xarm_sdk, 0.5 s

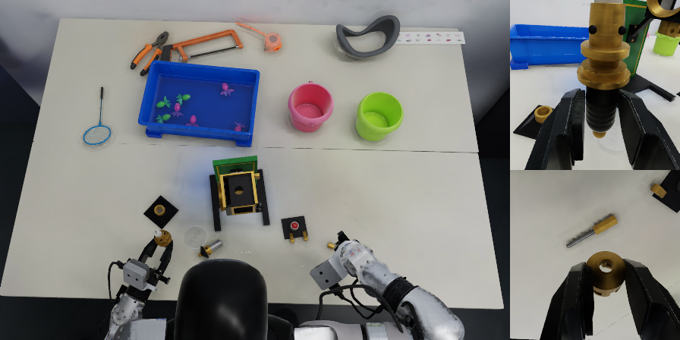R 194 -239 99, 24 -5 -97, 76 63 16, 29. L 205 166 113, 92 -39 -2, -39 -92 7, 25. Camera 24 -32 1079, 35 0 -94, 2 -100 1
right.set_servo_cartesian([194.0, -238.7, 99.0, 170.8, 10.8, 128.3])
right.set_gripper_position(294)
left.set_servo_cartesian([205.2, 166.0, 113.5, 102.7, -85.9, 54.4])
left.set_gripper_position(254)

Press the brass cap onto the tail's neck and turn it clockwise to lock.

right.set_servo_cartesian([165.9, -192.7, 158.7, 159.8, -10.7, 128.3])
right.set_gripper_position(1)
left.set_servo_cartesian([207.4, 166.1, 114.2, -47.1, -75.8, 211.2])
left.set_gripper_position(0)
